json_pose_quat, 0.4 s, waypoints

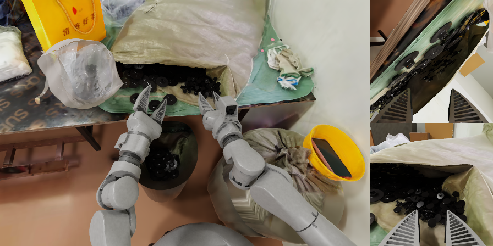R 755 -26 40, 93 7 -36, 7 -100 0, 44. L 737 165 73, 95 -29 -13, 31 68 66, 64. Camera 340 158 601, 47 -14 -87, -10 -99 10
{"right": {"position": [0.755, -0.026, 0.040], "rotation": [0.021, -0.825, -0.027, -0.564], "gripper": 0.044}, "left": {"position": [0.737, 0.165, 0.073], "rotation": [0.643, 0.372, 0.655, 0.140], "gripper": 0.064}}

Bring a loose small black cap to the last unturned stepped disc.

{"right": {"position": [0.754, -0.025, 0.040], "rotation": [0.022, -0.825, -0.027, -0.565], "gripper": 0.046}, "left": {"position": [0.733, 0.167, 0.070], "rotation": [0.518, 0.622, 0.427, 0.403]}}
